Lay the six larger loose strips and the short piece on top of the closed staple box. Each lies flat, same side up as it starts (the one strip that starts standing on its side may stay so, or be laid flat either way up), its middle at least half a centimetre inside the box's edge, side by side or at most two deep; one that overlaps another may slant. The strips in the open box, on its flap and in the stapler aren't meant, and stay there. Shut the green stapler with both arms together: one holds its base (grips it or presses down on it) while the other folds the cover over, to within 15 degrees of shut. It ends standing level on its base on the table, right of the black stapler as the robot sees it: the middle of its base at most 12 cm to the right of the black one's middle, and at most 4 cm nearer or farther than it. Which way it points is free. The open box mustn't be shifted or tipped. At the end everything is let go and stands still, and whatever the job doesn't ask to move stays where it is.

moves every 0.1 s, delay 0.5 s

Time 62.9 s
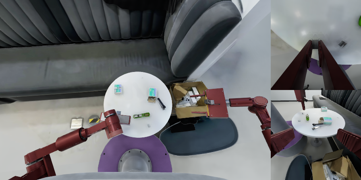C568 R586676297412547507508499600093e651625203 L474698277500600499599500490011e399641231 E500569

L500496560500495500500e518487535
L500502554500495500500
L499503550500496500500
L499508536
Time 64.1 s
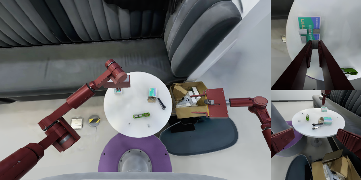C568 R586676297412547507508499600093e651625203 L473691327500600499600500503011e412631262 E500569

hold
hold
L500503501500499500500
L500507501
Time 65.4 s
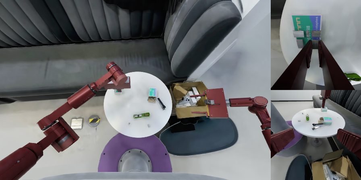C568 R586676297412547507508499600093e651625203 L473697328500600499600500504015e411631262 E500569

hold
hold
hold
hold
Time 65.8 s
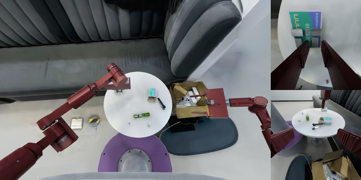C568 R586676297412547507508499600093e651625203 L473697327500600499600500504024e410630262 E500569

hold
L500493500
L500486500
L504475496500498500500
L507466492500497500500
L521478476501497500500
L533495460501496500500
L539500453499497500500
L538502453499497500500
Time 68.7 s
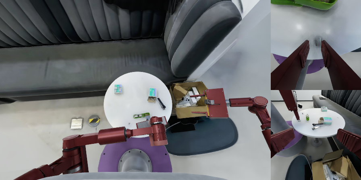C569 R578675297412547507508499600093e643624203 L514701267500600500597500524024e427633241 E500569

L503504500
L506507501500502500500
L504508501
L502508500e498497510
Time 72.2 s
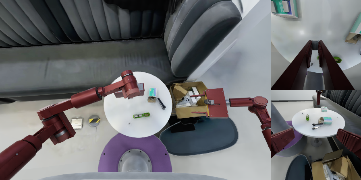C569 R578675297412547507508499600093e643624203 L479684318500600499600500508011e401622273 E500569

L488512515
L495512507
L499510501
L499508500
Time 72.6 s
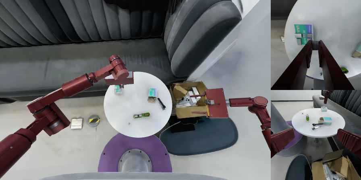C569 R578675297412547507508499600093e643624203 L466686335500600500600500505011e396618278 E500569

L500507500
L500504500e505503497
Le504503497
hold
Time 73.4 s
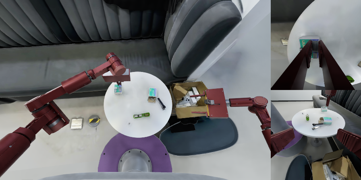C569 R578675297412547507508499600093e643624203 L465692338501600500600499504011e396618278 E500569

L499509498
L500508499
L500507499
L500506499
L500503500500500501513
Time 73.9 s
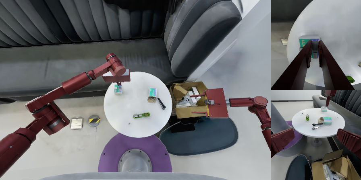C569 R578675297412547507508499600093e643624203 L465693338501600500600499504011e396618277 E500569

L500501500500500501513
L500500500500500500505
hold
hold
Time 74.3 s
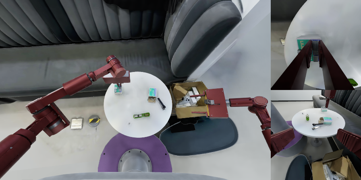C569 R578675297412547507508499600093e643624203 L464696337500600500600500505015e396619277 E500569

hold
hold
hold
hold
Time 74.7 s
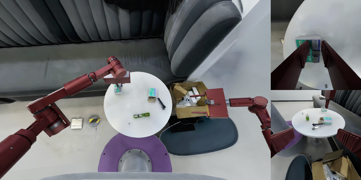C569 R578675297412547507508499600093e643624203 L464696337500600500600500504023e396619277 E500569

hold
L500493500
L500485500
L502474494500505500500
L503465488500510500500
L510478468500513500500
L515495449500514500500
L517502438499514500500
L517500440499514500500e501520473
L516501440500514500500e504520472
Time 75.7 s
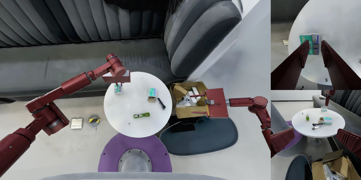C569 R578675297412547507508499600093e643624203 L465686335500600500600500497023e395619276 E500569

L517501440500514500500
L518503439500514500495
L517506441499514500495
L515515447499513500500
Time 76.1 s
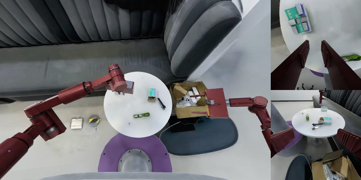C569 R578675297412547507508499600093e643624203 L471684312500600500597500476023e393624270 E500569

L513522452500512500500e504513474
L509522466500508500500e503511478
L506521478500505500500
L502517490
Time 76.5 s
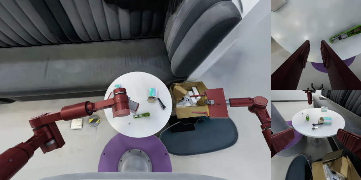C569 R578675297412547507508499600093e643624203 L479686286500600500590500456020e394630260 E500569

L500513497
L500509500
L500507500
L500504499
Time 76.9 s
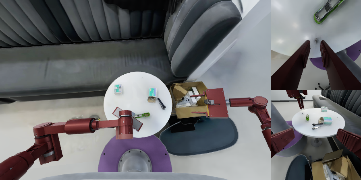C569 R578675297412547507508499600093e643624203 L483695271500600500583501444020e395634253 E500569

hold
hold
hold
L498504501499502500500
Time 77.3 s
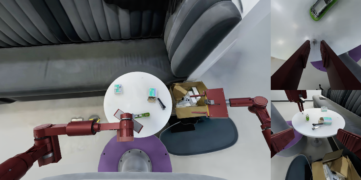C569 R578675297412547507508499600093e643624203 L483699271500600500583500444020e395634252 E500569

L496507501499505500500
L496508501500505500500
L497509500500503500500
L499508500
L500507500
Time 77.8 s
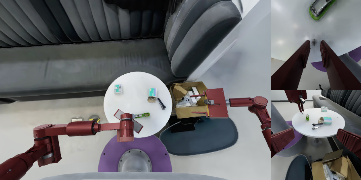C569 R578675297412547507508499600093e643624203 L483700270500600499581500442020e394634252 E500569

L500506500
L500506500
L500503500500500500480
L500501499500500500480
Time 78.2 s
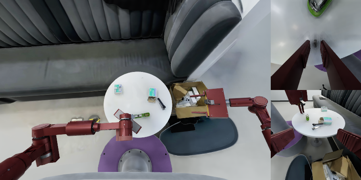C569 R578675297412547507508499600093e643624203 L482703271499600499579500439020e393634252 E500569

hold
hold
hold
hold
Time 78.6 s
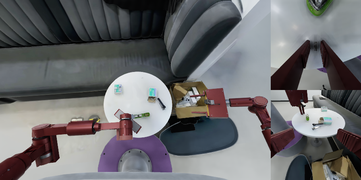C569 R578675297412547507508499600093e643624203 L482705271499600500579500439004e393634252 E500569

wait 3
L499493501
L499485501
L495480514500496500496
L490477527500492500496
L486472538500489500496
L483468544501487500496
L481470550501485500496
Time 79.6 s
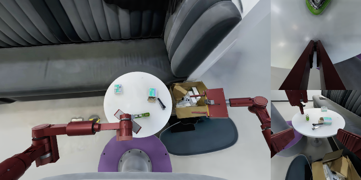C569 R578675297412547507508499600093e643624203 L481702271500600499579500439004e393633253 E500569

L481476552500485500496e500494512
L480487555500484500496e501494511
L479496555500483499496
L478499557500482500496
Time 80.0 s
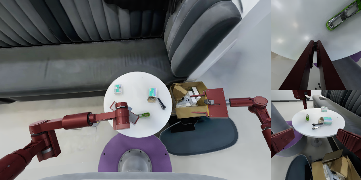C569 R578675297412547507508499600093e643624203 L475690288500600499589500454004e392631258 E500569

L478500557500482500496
L480502554501484500496
L481504549501486500496
L487507536500490500496e508494509
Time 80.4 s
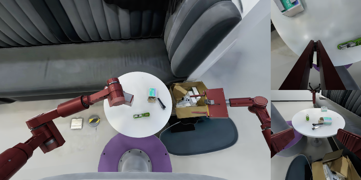C569 R578675297412547507508499600093e643624203 L466685311500600499598500478004e391627265 E500569

L492510522500494500496e508498504
L497512510
L499512502
L500509500
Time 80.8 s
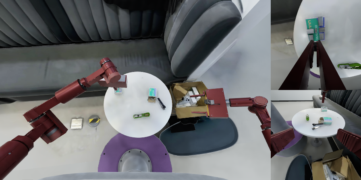C569 R578675297412547507508499600093e643624203 L458686331500600499600500499004e392624270 E500569

L500507500
L499504500
hold
hold
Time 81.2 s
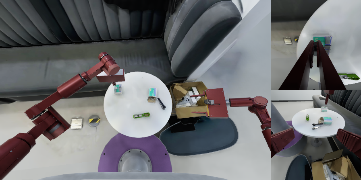C569 R578675297412547507508499600093e643624203 L456690337500600500600500505004e393623272 E500569

hold
L501504502
L502508502
L501508501
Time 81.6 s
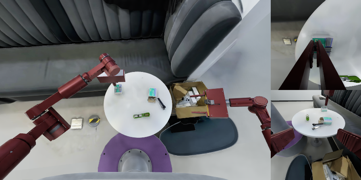C569 R578675297412547507508499600093e643624203 L456692337500600500600500505004e394623272 E500569

L500507500
L500506500
L500506500
L500504500500500500514
L499501500500500500513
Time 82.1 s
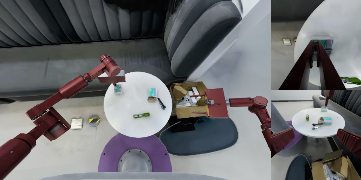C569 R578675297412547507508499600093e643624203 L457695338500600500600500505004e394623272 E500569

L500500500500500500505
hold
hold
hold
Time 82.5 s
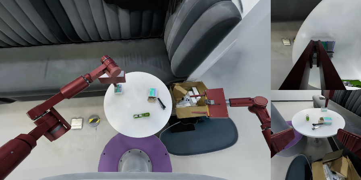C569 R578675297412547507508499600093e643624203 L457697338500600500600500505012e395623271 E500569

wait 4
L500492500
L500485500
L500482500503506497500
L500480500506511495500
L506485488511516491505
L513491477514520488505
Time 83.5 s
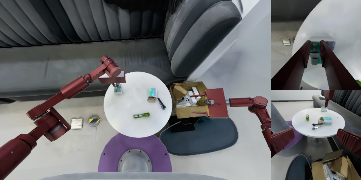C569 R578675297412547507508499600093e643624203 L457695338500600500600500504017e393623271 E500569

L516498466514522488506
L520501462515523488505
L521502459515523487506
L521502458514523487505e467508451
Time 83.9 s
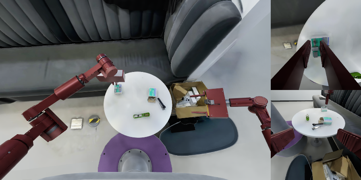C569 R578675297412547507508499600093e643624203 L459687337510599509599492488020e386625266 E500569

L520502459514523487506e469503454
L521501460515523487505
L520501460515523488506
L521502459514523487505
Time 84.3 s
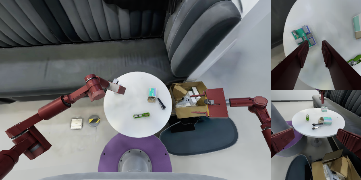C569 R578675297412547507508499600093e643624203 L469686320538589525582480447030e369630247 E500569

L520506461514523487500
L519511461514522488500
L516516466513520489500e483483520
L514518472511518490500
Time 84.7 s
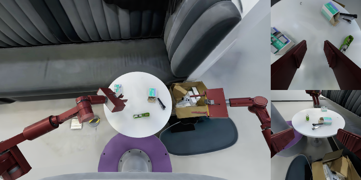C569 R578675297412547507508499600093e643624203 L478686305560575526558482420038e357630234 E500569

L509516481507511494500
L504513492504505496500
L502509498502503498500e502492521
L500508499
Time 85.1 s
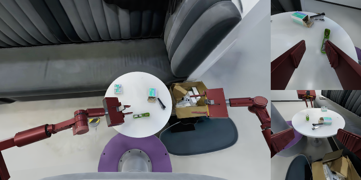C569 R578675297412547507508499600093e643624203 L487690287581557516524494403039e348624236 E500569

L500504501
hold
hold
hold
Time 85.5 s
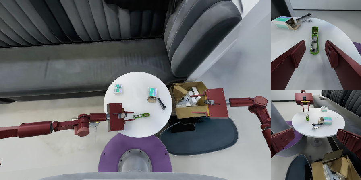C569 R578675297412547507508500600093e643624203 L490696282586550510511500401039e346619247 E500569

hold
L503502501
L506505501
L507507501e508508496
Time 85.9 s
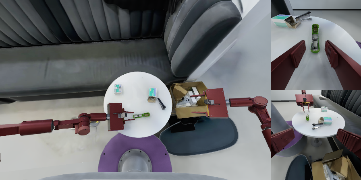C569 R578675297412547507508500600093e643624203 L490697282586550510512500401039e347618249 E500569

L507508501500499500500e509508496
L505507500
L501508499
L500507500
L500506501
L500503500500500500461
